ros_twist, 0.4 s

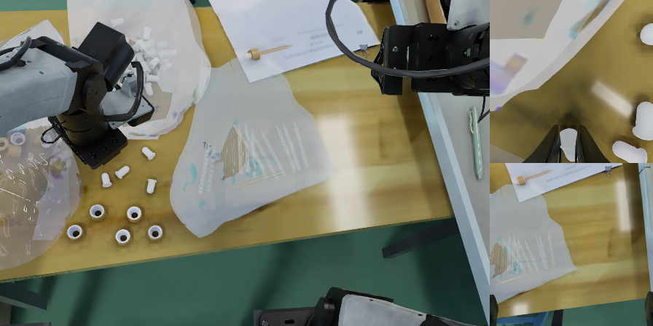R 278 -299 314, 46 -1 -89, 1 -100 2, 98. L 298 94 21, 4 -3 -100, -76 -65 -1, 13. Camera -1 -6 719, 36 -18 -91, -7 -98 17

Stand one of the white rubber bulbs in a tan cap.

right_twist: {linear: {x: 0.000, y: 0.000, z: 0.000}, angular: {x: 0.00, y: 0.00, z: 0.00}}
right_gripper: {position: 0.098}
left_twist: {linear: {x: -0.070, y: -0.029, z: 0.069}, angular: {x: -0.29, y: -0.47, z: 0.31}}
left_gripper: {position: 0.008}
